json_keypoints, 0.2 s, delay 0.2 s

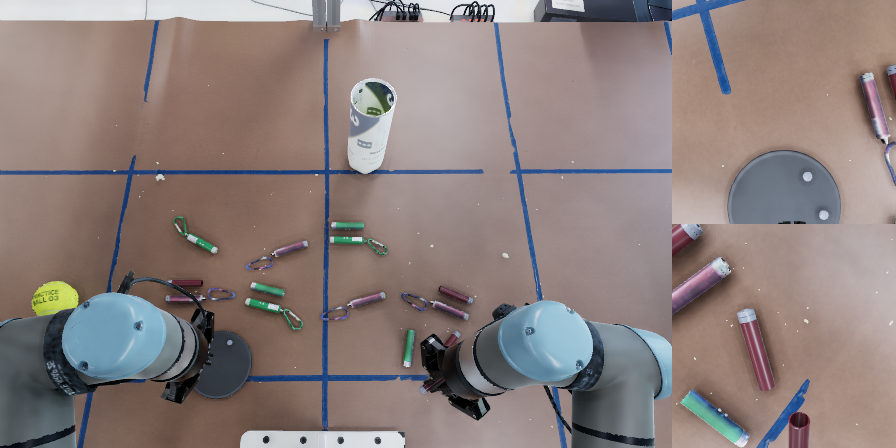R 191 -183 52, -12 19 -97, -83 -55 0, 12. L 234 184 78, 0 0 -100, 96 -28 0, 8. Camera 186 -20 795, 35 -1 -94, -2 -100 1
{"right": {"points": [205.6, -205.6, 168.9, 204.2, -174.2, 52.1, 177.8, -191.7, 52.0]}, "left": {"points": [233.7, 183.2, 197.9, 246.8, 179.7, 77.9, 220.2, 187.4, 78.0]}}

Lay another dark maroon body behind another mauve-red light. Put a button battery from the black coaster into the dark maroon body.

{"right": {"points": [206.7, -152.3, 177.5, 209.2, -141.3, 57.6, 196.7, -156.9, 57.6]}, "left": {"points": [240.6, 161.8, 215.5, 250.0, 159.1, 95.4, 230.7, 164.7, 95.5]}}
